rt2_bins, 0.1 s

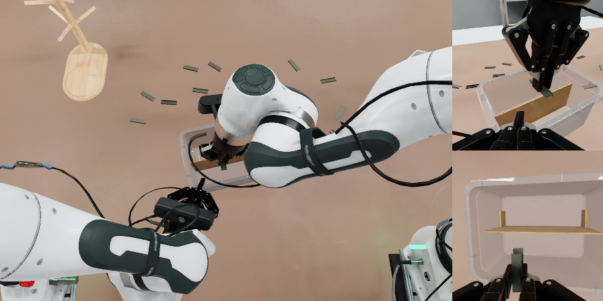R 218 38 166, -5 16 -99, 22 -96 -17, 15. L 156 90 161, 87 -25 -43, -29 -96 -3, 1. Camera -93 20 1037, 36 1 -93, -1 -100 -1

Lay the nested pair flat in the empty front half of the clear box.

0 128 128 127 128 128 128 255 128 128 128 128 128 128 255
